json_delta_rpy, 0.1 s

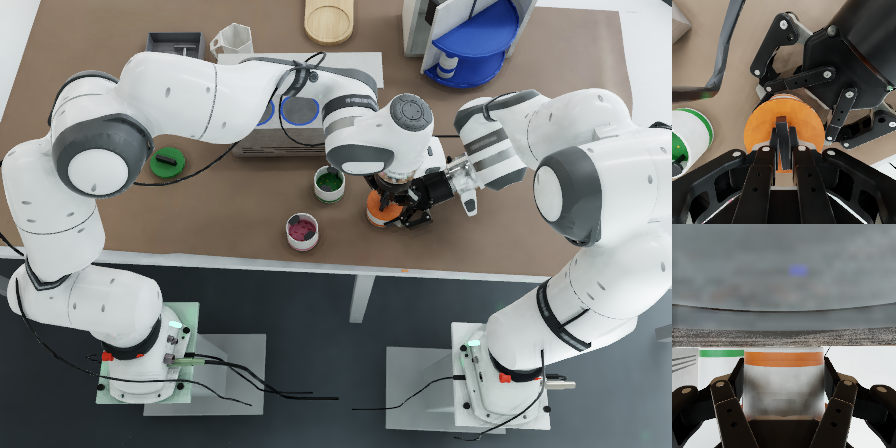R 283 -116 19, -31 86 -40, -94 -33 1, 70. L 287 -122 73, 2 1 -100, -52 -86 -2, 12. Camera -187 -27 1094, 37 1 -93, 6 -100 1

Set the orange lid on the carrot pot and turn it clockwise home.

{"right": {"position": {"x": -0.4, "y": -0.1, "z": 0.0}, "grip": 0.34}, "left": {"position": {"x": -0.2, "y": -0.1, "z": 0.9}, "rotation": {"roll": 0.0, "pitch": 0.1, "yaw": -6.0}, "grip": 0.00}}
